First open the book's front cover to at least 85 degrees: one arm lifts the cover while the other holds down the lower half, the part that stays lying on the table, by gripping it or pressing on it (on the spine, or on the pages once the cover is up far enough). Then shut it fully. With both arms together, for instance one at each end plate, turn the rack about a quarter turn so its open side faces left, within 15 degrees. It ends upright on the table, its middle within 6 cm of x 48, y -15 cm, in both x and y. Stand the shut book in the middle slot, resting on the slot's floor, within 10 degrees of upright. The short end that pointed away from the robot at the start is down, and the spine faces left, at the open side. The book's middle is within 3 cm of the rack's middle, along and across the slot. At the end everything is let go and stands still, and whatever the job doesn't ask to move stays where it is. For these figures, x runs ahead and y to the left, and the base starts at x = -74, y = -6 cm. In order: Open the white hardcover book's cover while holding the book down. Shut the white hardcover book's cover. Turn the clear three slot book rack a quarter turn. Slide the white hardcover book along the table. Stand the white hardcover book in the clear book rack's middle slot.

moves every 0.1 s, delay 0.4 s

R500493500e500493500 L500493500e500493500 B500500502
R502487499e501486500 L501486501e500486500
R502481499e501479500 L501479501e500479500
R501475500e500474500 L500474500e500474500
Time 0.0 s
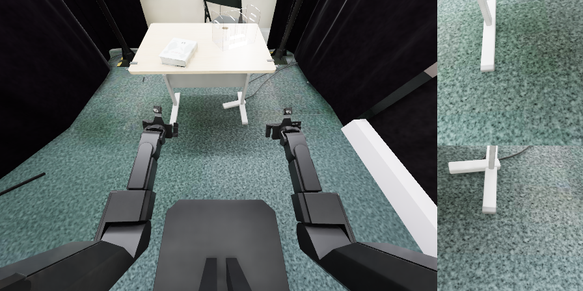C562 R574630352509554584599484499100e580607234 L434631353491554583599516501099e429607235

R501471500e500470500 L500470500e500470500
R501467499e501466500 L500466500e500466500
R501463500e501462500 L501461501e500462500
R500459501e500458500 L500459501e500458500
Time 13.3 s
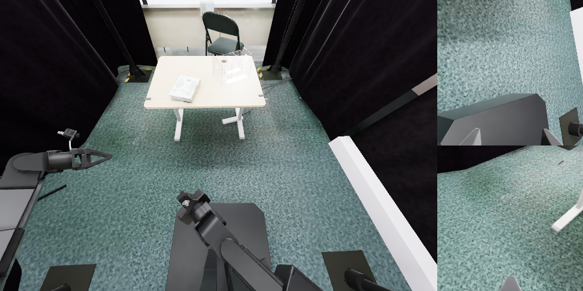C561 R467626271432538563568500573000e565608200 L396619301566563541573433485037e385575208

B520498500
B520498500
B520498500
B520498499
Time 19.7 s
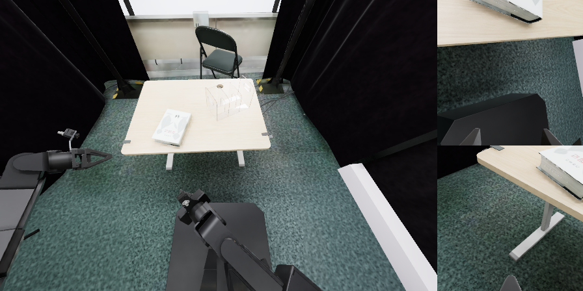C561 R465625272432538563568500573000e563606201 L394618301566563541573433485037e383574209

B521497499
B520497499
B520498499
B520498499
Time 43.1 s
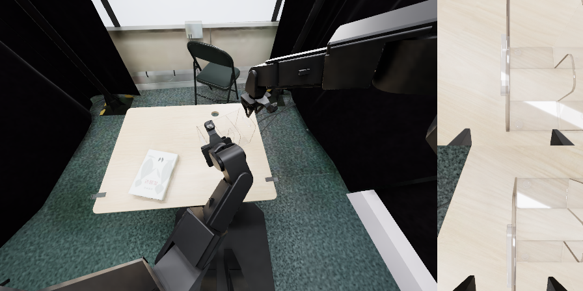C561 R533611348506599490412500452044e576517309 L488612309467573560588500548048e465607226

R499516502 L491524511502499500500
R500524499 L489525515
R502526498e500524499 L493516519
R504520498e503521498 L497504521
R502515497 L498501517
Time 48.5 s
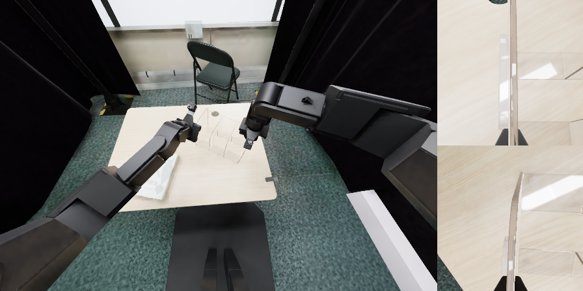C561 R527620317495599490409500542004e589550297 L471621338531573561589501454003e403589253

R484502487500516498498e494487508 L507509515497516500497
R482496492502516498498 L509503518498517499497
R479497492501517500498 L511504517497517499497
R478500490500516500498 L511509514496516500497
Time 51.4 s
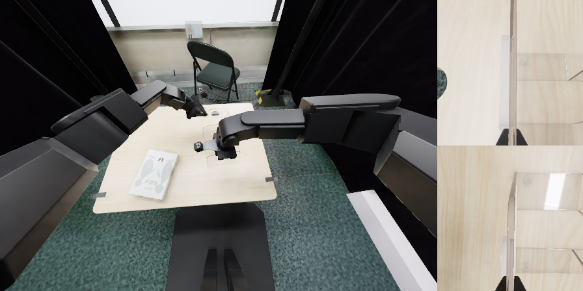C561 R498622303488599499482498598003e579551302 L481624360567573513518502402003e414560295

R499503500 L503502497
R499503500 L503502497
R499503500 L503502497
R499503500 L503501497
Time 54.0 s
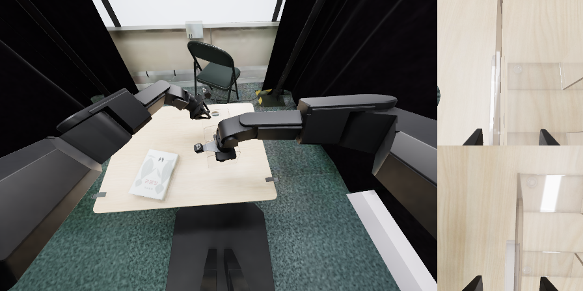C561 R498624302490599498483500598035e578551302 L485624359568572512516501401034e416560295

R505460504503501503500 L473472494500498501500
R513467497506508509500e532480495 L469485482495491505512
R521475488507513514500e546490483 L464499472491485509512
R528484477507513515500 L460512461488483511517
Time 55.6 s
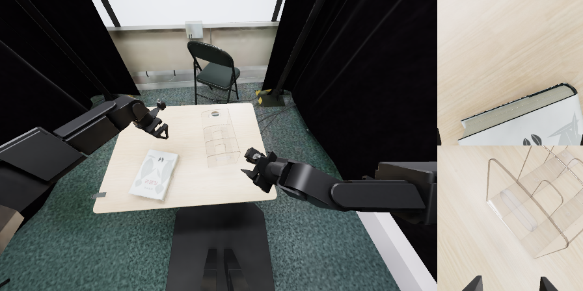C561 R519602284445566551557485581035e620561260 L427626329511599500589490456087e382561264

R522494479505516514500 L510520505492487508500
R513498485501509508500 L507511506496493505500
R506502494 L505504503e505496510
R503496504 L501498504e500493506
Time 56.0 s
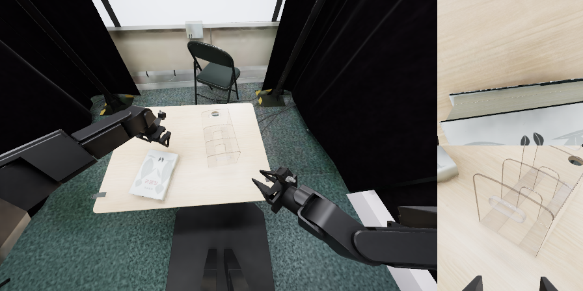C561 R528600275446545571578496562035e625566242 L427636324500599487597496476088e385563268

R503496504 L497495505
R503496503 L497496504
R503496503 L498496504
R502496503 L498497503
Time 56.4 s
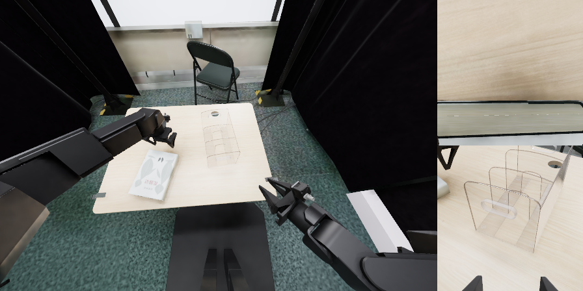C561 R530600271449541575583502556035e625567235 L430640324498598483598499482088e390565272

R501496503 L499497503
R501498501 L499499501
R500499500
hold
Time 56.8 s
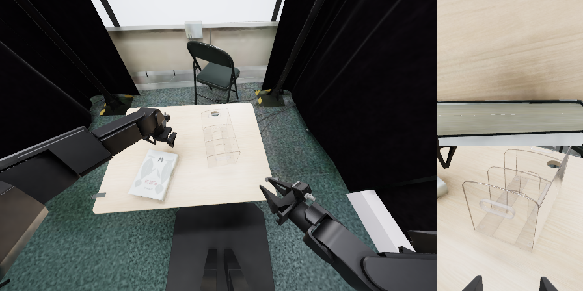C561 R531600271449541576583501555035e626566235 L430639325497599483598499482088e390565272

hold
L500513501
L499526501500499500500
L500532497
L507531494e513507508
L508527486497501499500e507504504
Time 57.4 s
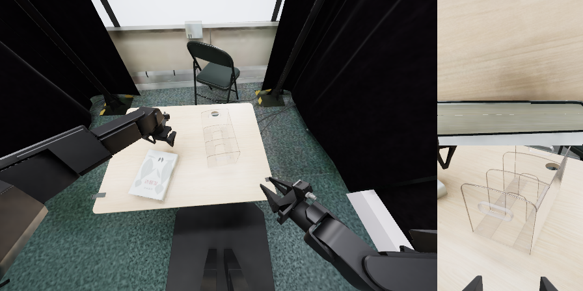C561 R531599272449541576583501555035e626566235 L429639326497599484598500482088e390565273

L503521482497501500500
L503509480498499499500
L504504474498498498500
L504502462498497498500
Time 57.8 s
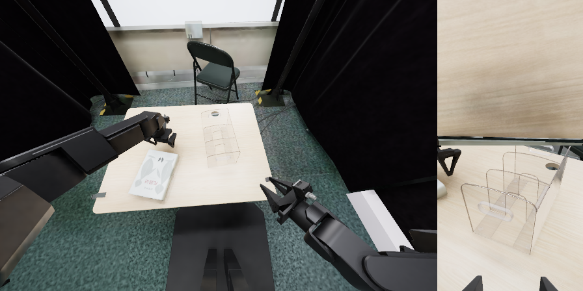C561 R531599272449541576583501555035e626566235 L427649327496599485599501484088e393566274

L503500457498495498500
L505499454497496497500e481497477
L506501452497496497500e483496478
L505501452497497498500
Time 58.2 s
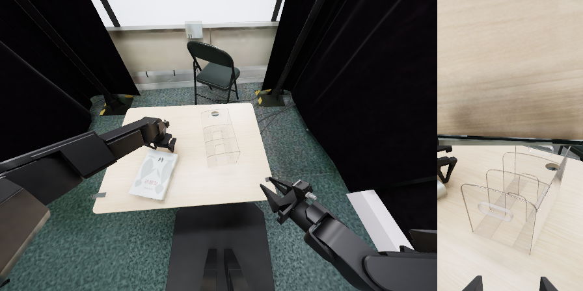C561 R531599272449541576583501555035e626566235 L426650321495599486599503488089e390566271

L507503447495496497500
L509503452495498497500
L511503458496501497500
L511501469497501497500
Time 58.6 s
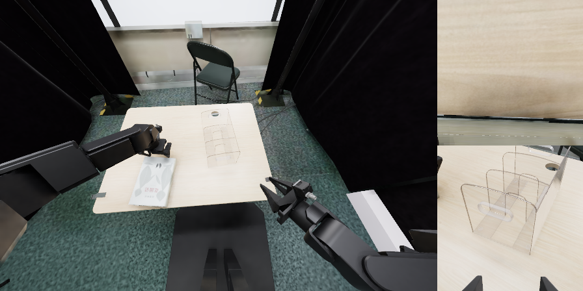C561 R531599272449541576583501555035e626566235 L424647312497599488600502498089e384564264

L510501473496501497500
L508498477496501498500
L508494479496501498500
L507484479497502498500
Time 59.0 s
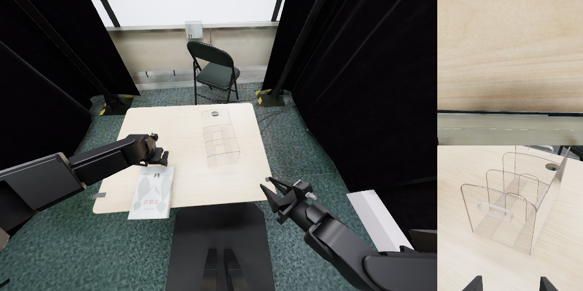C561 R531599272449541576583501555035e626566235 L424646301498599487600502502089e379563258

L507475480498502498500
L507474471506494492500e480483471
L508476463515486486500e474483446
L504478448515483485500
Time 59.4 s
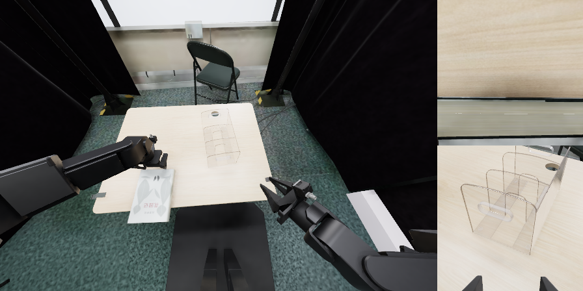C561 R531599272449541576583501555035e626566235 L424642296499599485600502502089e376561253

L507477447515483483500
L506478452517483484500
L501481450517482486500
L497490444515480488500
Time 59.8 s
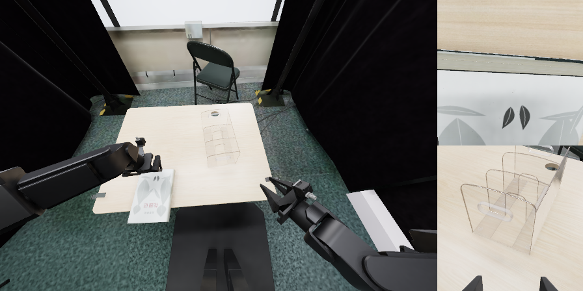C561 R531599272449541576583501555035e626566235 L424633285514599504597486520089e369553238

L495496441515478488500
L493501437514477488493e513477425
L489506434513475488493e525488415
L484511435512473489493
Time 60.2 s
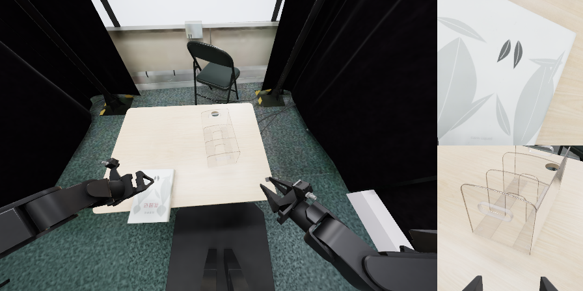C561 R531599272449541576583501555035e626566235 L424626270527588539583458537089e364542210

L481512437511475491500
L483513442513476491500
L487517443513476489500e552515440
L493524450514479488495e553530453
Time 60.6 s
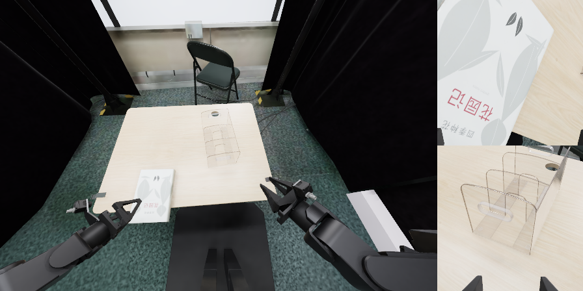C561 R531599272449541576583501555035e626566235 L423624250527567569558432544081e371536183

L499529458516481488495
L507535476519485487500
L512537487521488486500
L516544491518490487500
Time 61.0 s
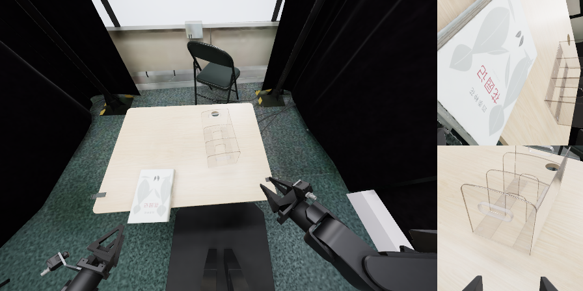C561 R531599272449541576583501555035e626566235 L419624236514544589534414537078e385541163

L515548494514491489500
L511548499506495494500
L508546502498498499500
L502526498497499500500
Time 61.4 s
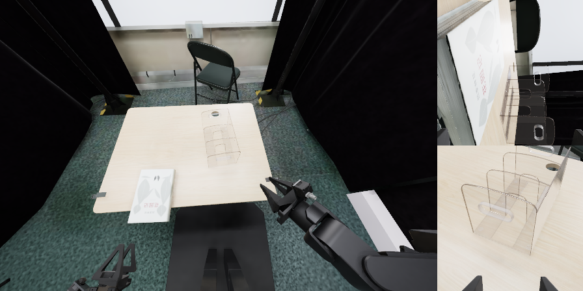C561 R531599272449541576583501555035e626566235 L423634229502505600506400505075e404565161

L500511495497498500500
L504502495
L504499496
L504500495
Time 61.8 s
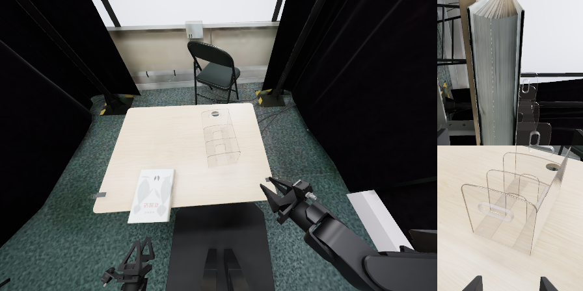C561 R531599272449541576583501555035e626566235 L426648231498498600501400498075e413583171

L504500495
L503500497
L501499498
hold
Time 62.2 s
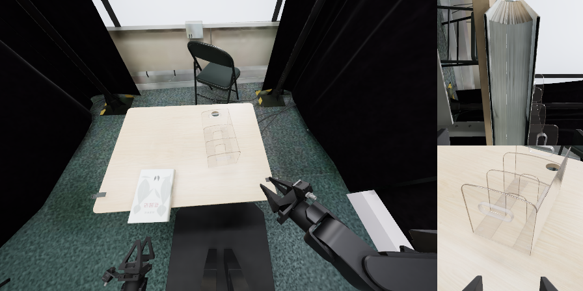C561 R531599272449541576583501555035e626566235 L425649230498499600501400499075e413585173

L500499498
L500499498
hold
hold
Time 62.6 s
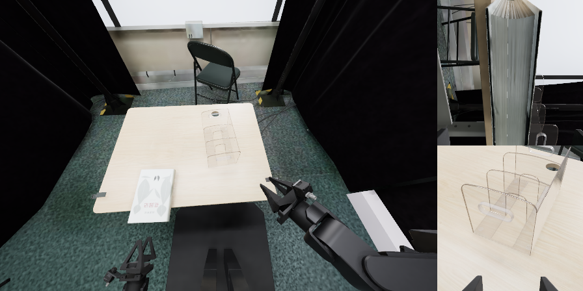C561 R531599272449541576583501555035e626566235 L426649230497499600501400499075e414585172

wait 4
L501499512
L501499524
L501494534
L500494539503501499500
L497493540504501500500
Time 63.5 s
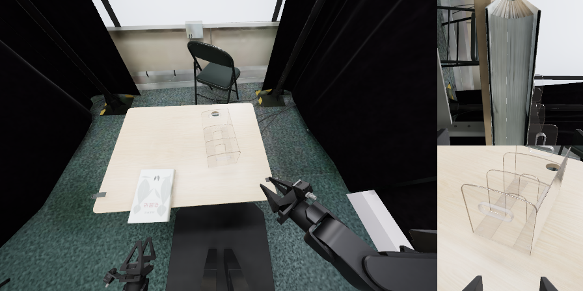C561 R531599272449541576583501555035e626566235 L426650230497500600501400500075e414585172

L498494542504502501500
L500494543504501500493
L498494541503501500493
L498495529503502501500
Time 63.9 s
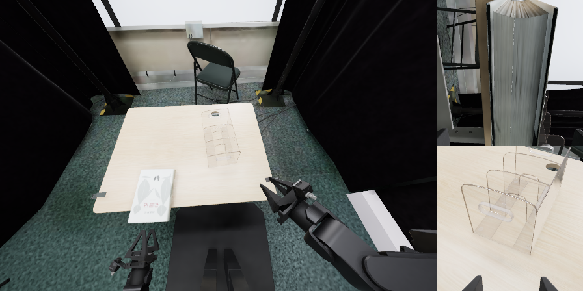C561 R531599272449541576583501555035e626566235 L427650239496503600500400503075e413584173

L498494517504501501500e499503506
L499498509e502502503
L498499507
L499499507
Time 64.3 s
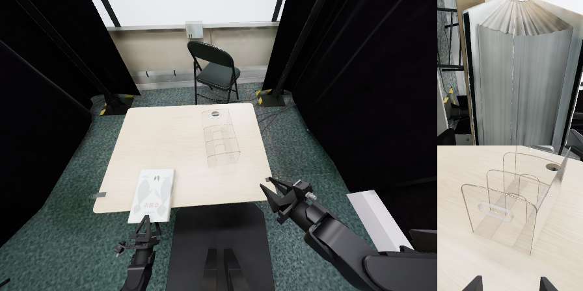C561 R531599272449541576583501555035e626566235 L427649252496501600500400501068e411586177

L500499507
L500499507
L500499505
hold
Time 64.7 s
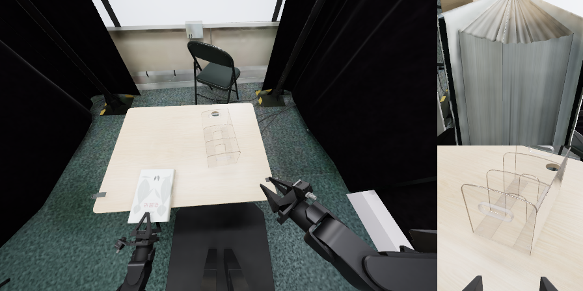C561 R531599272449541576583501555035e626566235 L427649252497501600500400501068e410586178

hold
hold
L500500500499501500460
L500500500500501500460
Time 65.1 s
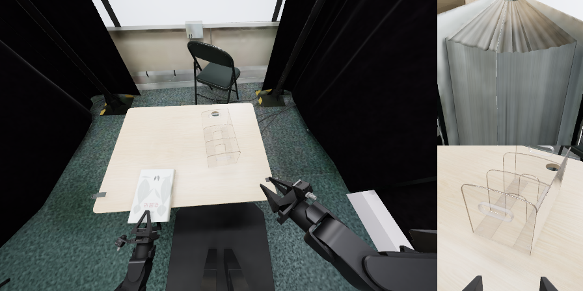C561 R531599272449541576583501555035e626566235 L427649254497499600500400499068e410587178

L500499500500500500460
L499500500500500500462
L500499500500500500462
L500499500500500500462
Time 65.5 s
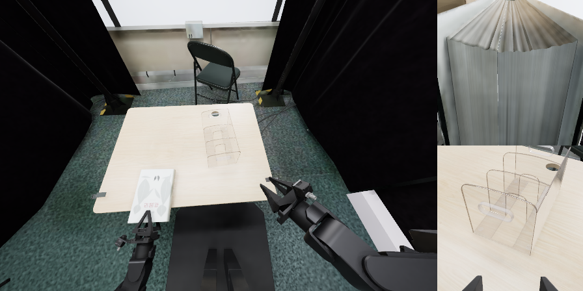C561 R531599272449541576583501555035e626566235 L427649254497500600500400500046e411587178

L500485504497502500490
L500472506493505500490
L500455514489514500490
L501450519485521500490
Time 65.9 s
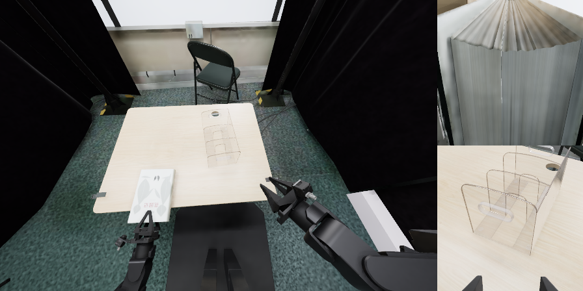C561 R531599272449541576583501555035e626566235 L427649254497500600500400500038e408585177

L505447529486526501490
L513451532488528500490
L518455533488528501490
L516456537489528503490
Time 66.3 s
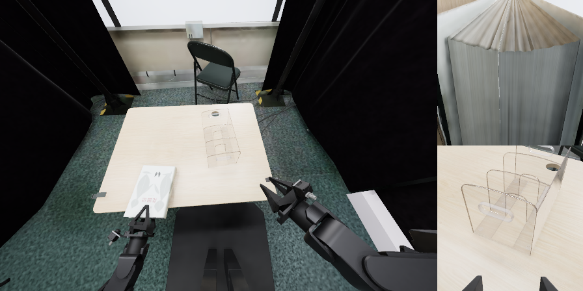C561 R531599272449541576583501555035e626566235 L425642259506517598503401517038e397575177

L517456544490527505490e466459553
L517456552491524506490e478470548
L521457555491520507490
L522458558493519509490
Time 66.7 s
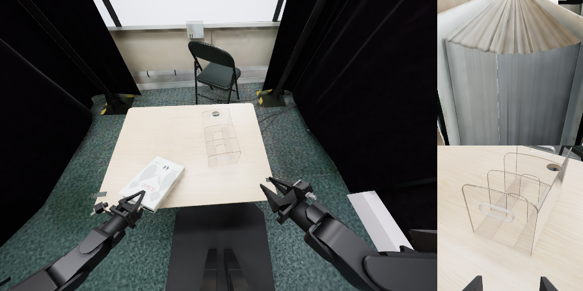C561 R531599272449541576583501555035e626566235 L425631269538544581520410540039e372554193

L525459560494519510490e504522542
L530462558494518510490e513538547
L537464555497519510490
L538464549497524511490
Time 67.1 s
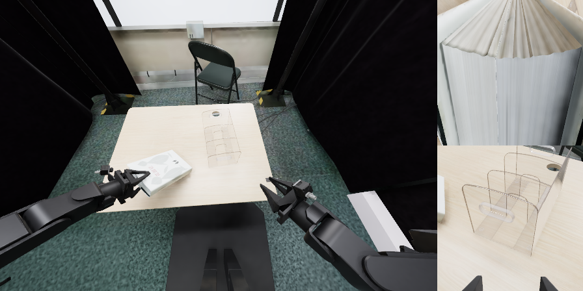C561 R531599272449541576583501555035e626566235 L429621288552570549549429550039e364546217

L531469539497525513490e517497577
L523477533498524514490e519487571
L521485525498525514490
L519488520498527514490
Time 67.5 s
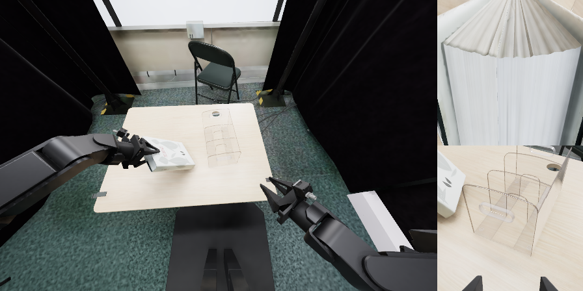C561 R531599272449541576583501555035e626566235 L439612305546586522575449542039e369552239

L515490520500527512490
L513491519502527511490
L510493516503527510490
L510493515504528508490
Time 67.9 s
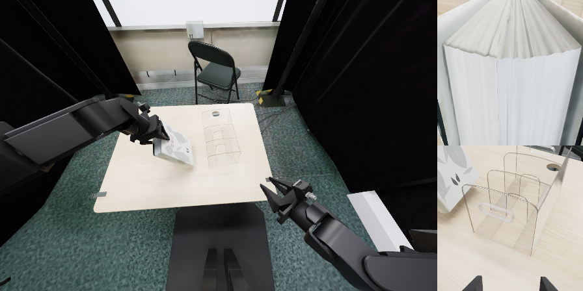C561 R531599272449541576583501555035e626566235 L445607314531595501594469512039e375547265

L509493514504527507490
L508493514504527507490
L507493514505528505490
L507493514506528504490e510478517
